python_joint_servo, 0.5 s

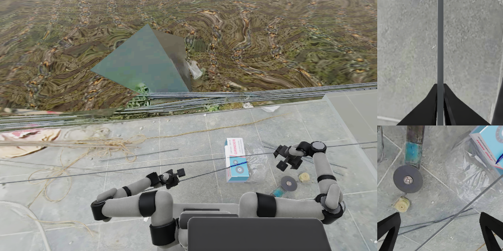R joints -36 87 -30 -88 -18 -58 -70, 380 -453 344, -1 1 -100, 67 75 0, 89. L joints -27 73 -61 -124 20 25 -25, 324 148 164, 15 -49 -86, -96 -29 0, 7. Camera -108 50 1405, 57 3 -82, 2 -100 -2
right.servo_j([-0.629, 1.512, -0.519, -1.541, -0.309, -1.007, -1.222])
right.gripper.move(0.089)
left.servo_j([-0.470, 1.278, -1.072, -2.156, 0.344, 0.428, -0.444])
left.gripper.move(0.007)

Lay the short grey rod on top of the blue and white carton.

left.servo_j([-0.461, 1.174, -1.045, -2.162, 0.315, 0.520, -0.452])
left.gripper.move(0.000)
